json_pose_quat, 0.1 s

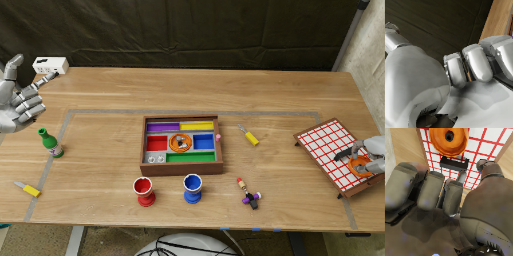R 446 -512 142, 7 3 -100, -98 21 -7, 23, tips -62 -148 226, -58 -179 227, -31 -147 129, -10 -149 125, 9 -156 118. L 525 339 441, 53 -75 40, 45 -15 -88, 95, tips -64 112 217, -67 226 217, -20 149 122, 1 151 118, 20 157 110. Camera 26 -13 889, 59 0 -80, -1 -100 0
{"right": {"position": [0.446, -0.512, 0.142], "rotation": [0.037, -0.629, 0.777, -0.013], "gripper": 0.023, "thumb": [-0.062, -0.148, 0.226], "index": [-0.058, -0.179, 0.227], "middle": [-0.031, -0.147, 0.129], "ring": [-0.010, -0.149, 0.125], "little": [0.009, -0.156, 0.118]}, "left": {"position": [0.525, 0.339, 0.441], "rotation": [0.363, -0.091, 0.542, -0.753], "gripper": 0.095, "thumb": [-0.064, 0.112, 0.217], "index": [-0.067, 0.226, 0.217], "middle": [-0.020, 0.149, 0.122], "ring": [0.001, 0.151, 0.118], "little": [0.020, 0.157, 0.110]}}

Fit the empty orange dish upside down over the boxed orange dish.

{"right": {"position": [0.441, -0.533, 0.135], "rotation": [0.029, -0.622, 0.782, -0.024], "gripper": 0.026}, "left": {"position": [0.525, 0.339, 0.442], "rotation": [0.363, -0.090, 0.542, -0.752], "thumb": [-0.064, 0.111, 0.217], "middle": [-0.020, 0.150, 0.122]}}
